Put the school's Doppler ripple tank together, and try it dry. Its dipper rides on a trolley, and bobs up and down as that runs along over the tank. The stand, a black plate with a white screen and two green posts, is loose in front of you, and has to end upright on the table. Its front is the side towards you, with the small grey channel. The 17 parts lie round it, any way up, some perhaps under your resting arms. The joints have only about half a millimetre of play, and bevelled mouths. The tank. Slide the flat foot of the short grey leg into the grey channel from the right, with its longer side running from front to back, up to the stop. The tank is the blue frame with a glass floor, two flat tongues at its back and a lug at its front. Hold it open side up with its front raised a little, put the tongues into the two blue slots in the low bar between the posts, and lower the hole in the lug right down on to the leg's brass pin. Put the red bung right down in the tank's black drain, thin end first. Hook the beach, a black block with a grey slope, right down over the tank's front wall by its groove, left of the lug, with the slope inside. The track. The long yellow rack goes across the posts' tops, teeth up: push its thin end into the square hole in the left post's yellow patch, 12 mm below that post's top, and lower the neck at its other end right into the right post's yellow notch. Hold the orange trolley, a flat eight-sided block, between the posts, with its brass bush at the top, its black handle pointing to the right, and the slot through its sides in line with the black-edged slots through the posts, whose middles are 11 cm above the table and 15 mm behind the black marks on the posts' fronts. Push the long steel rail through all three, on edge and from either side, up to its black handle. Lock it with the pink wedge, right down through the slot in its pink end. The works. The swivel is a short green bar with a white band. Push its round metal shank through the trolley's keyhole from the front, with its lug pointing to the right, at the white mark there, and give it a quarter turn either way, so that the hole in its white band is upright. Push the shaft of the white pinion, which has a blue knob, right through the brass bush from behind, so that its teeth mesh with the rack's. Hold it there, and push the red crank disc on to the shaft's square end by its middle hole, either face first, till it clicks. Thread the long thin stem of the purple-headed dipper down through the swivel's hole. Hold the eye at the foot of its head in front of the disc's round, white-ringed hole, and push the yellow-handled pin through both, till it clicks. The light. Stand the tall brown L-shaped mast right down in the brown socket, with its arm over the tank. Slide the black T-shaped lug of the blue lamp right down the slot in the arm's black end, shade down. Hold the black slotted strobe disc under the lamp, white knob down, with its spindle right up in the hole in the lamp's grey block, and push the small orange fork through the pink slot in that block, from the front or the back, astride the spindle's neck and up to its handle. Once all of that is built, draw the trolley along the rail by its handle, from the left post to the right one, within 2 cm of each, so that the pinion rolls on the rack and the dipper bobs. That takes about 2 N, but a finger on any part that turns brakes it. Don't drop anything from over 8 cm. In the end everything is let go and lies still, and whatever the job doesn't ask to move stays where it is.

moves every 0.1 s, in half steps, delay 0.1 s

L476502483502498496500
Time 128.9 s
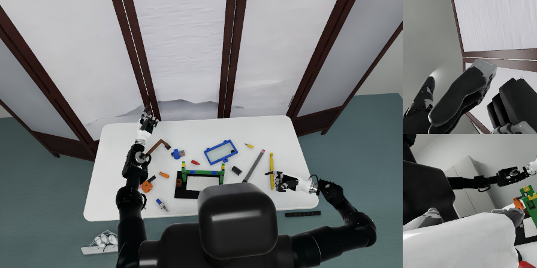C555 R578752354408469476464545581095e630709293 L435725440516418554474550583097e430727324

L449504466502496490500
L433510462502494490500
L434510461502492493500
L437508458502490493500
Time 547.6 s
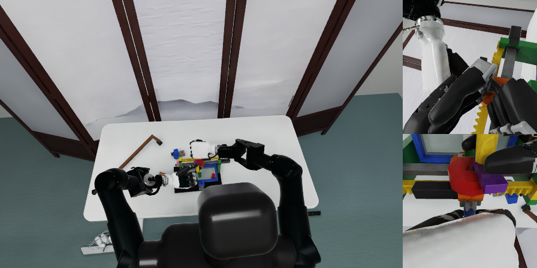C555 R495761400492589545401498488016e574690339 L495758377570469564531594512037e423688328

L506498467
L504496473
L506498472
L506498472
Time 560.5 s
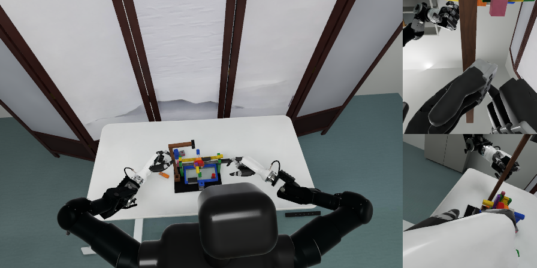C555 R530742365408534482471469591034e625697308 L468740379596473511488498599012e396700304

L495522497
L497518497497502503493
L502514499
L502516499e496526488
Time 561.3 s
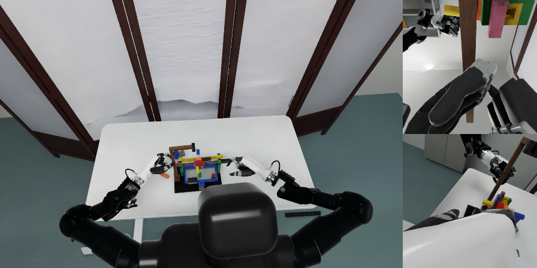C555 R530742365408534482471469591034e625697308 L467746378596474510489500599012e395707301

hold
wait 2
L500502500500502500493
L500504500
L498506501
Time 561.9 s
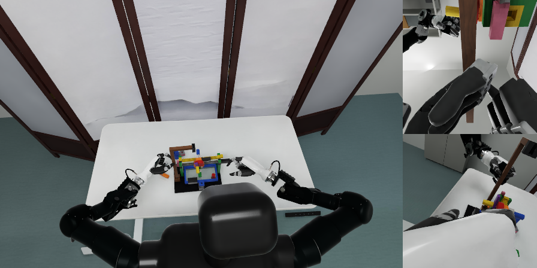C555 R530742365408534482471469591034e625697308 L467746378596474510490500599012e395708301

L500510500e498522488
L500512500e499528486
L497522497
L499516498
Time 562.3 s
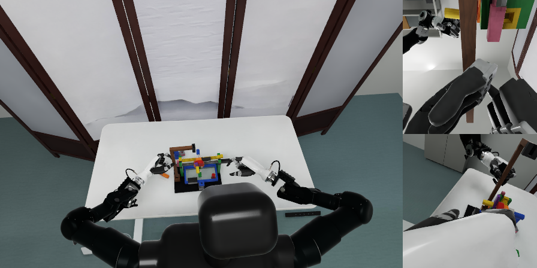C555 R530742365408534482471469591034e625697308 L467748379596474509490499599012e395711299

L500510500
L500506497e499516493
L500504497e498512491
L497508497
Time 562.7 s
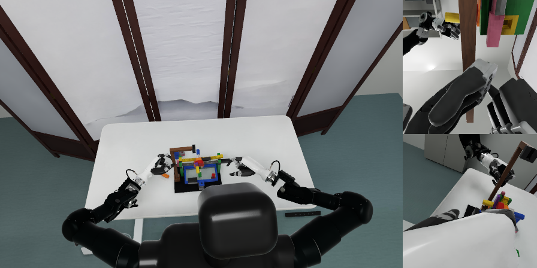C555 R530742365408534482471469591034e625697308 L467749379596474509490499599012e395713299

L502504499
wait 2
L500506500
L500510500
L499512498
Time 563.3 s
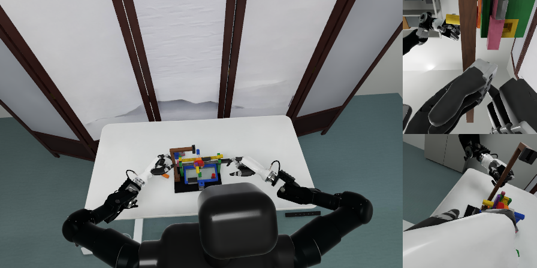C555 R530742365408534482471469591034e625697308 L467750379596474510490499599012e395714298

L500514497
L502516499e503526487
L502516499e503530485
L497520497499500498493
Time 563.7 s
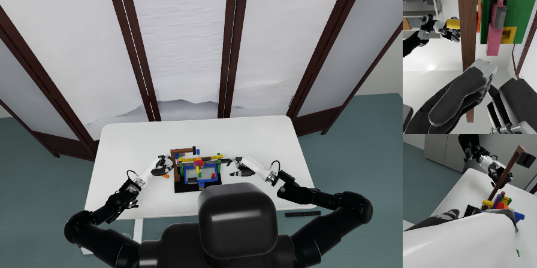C555 R530742365408534482471469591034e625697308 L467752379596474509490499600012e396717298

L499518498
L500516500
L502514499
L502508499e502518490
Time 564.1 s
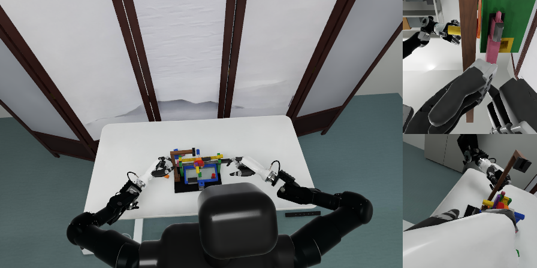C555 R530742365408534482471469591034e625697308 L467755378596474509491499600012e396720297

Le501514489
hold
hold
hold
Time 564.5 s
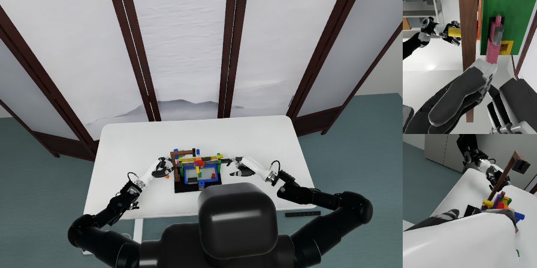C555 R530742365408534482471469591034e625697308 L467756378596474509491499600012e397722296

L500502500500502500525
L500500500500502500525
L500500500500500500514
L500498500500500500505
hold
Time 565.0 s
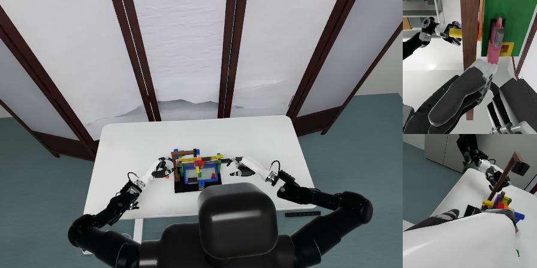C555 R530742365408534482471469591034e625697308 L467756378596474508491500600026e397722296

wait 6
L470508498500500500511
L442518498498502501511
L447520502498500504507
L464524522499494514500e501508492
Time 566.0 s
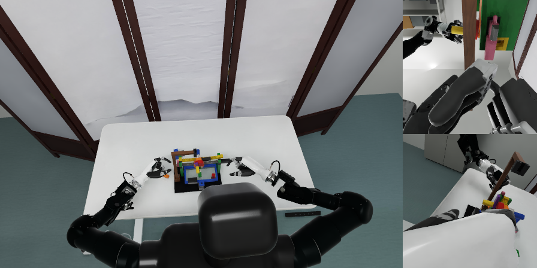C555 R530742365408534482471469591034e625697308 L461757378596474507492500600033e396721295

L470530540498490523500e503510497
L479534553495486525500
L490532560495486525500
L498518551498492520500
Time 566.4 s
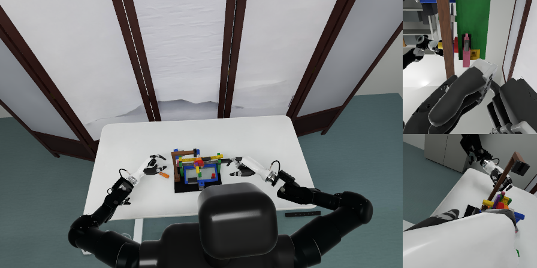C555 R530742365408534482471469591034e625697308 L454764387598491516484501599034e397722296

L500520551496492521500
L499526562496488524500
L503518552498492520500
L507516546500492518500
